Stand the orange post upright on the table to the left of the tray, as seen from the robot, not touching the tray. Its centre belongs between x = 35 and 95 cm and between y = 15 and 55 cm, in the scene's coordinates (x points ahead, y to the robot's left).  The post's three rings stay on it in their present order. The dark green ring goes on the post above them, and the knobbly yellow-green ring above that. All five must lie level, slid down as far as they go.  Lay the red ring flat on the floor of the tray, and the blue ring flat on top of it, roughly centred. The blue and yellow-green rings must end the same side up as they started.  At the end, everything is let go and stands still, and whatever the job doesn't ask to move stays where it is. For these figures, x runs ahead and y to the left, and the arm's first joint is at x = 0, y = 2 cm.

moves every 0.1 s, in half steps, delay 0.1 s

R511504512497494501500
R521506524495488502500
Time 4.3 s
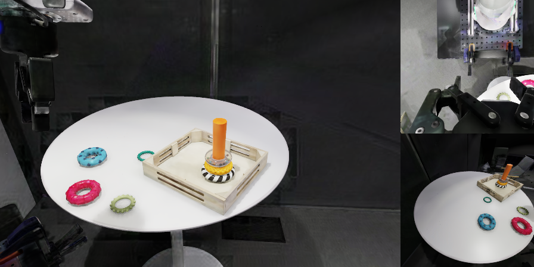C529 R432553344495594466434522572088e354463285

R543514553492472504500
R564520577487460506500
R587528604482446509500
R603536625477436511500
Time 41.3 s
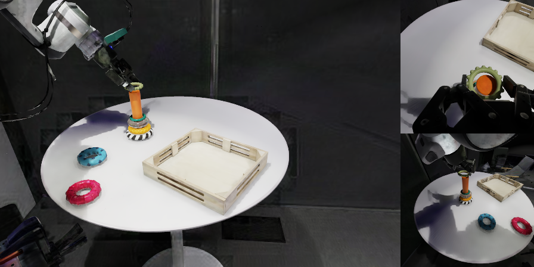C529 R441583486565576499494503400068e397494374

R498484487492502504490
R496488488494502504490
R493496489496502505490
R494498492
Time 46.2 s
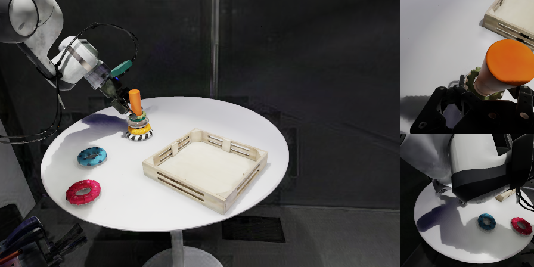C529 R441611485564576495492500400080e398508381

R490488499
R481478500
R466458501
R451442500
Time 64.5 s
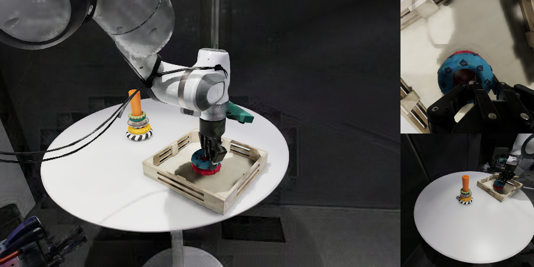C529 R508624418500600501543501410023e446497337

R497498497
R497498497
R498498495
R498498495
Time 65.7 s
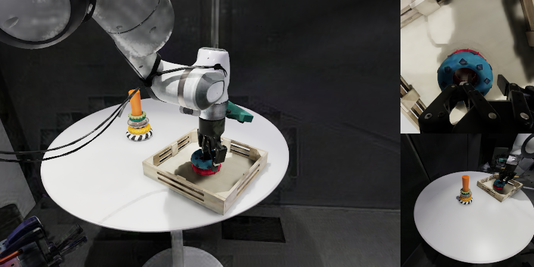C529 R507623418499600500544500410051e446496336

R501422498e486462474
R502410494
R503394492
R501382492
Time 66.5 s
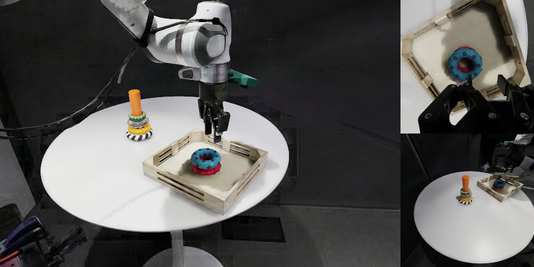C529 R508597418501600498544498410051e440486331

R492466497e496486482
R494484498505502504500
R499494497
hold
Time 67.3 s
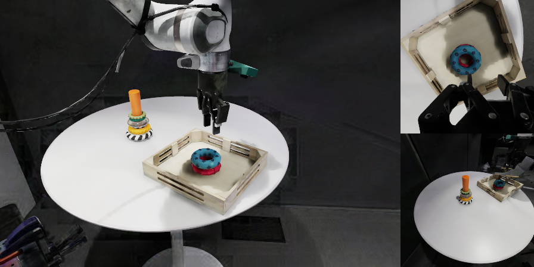C529 R507591417500600499544499410051e439483329

hold
hold
hold
hold
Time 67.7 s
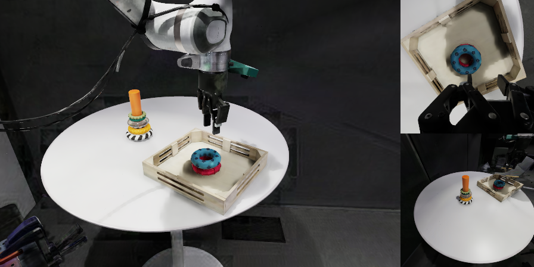C529 R507591417499600500544500410051e439483329

hold
hold
hold
hold
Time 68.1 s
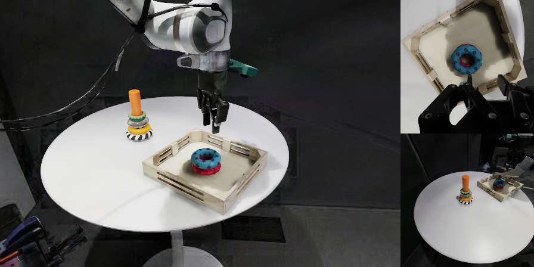C529 R507591418500600500544500410051e439483329

hold
hold
hold
hold
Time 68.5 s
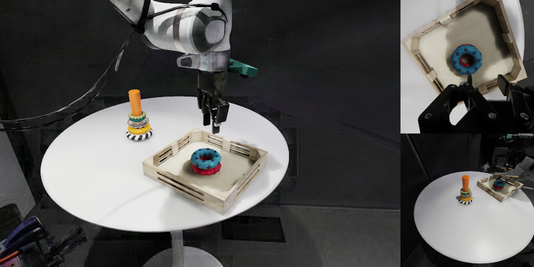C529 R507591418500600500544500410051e439483328

hold
hold
hold
hold
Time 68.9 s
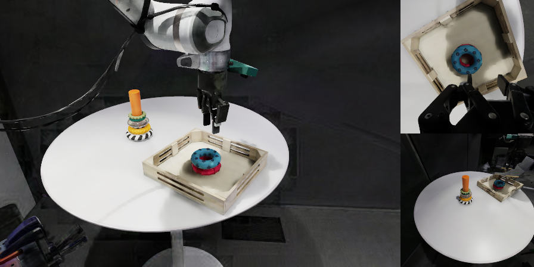C529 R507591418500600500544500410051e439483328

hold
hold
hold
hold
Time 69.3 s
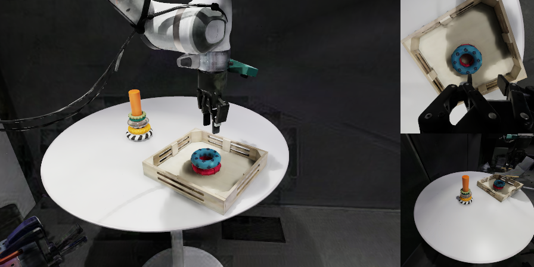C529 R507591418500600500544500410051e439483328

done
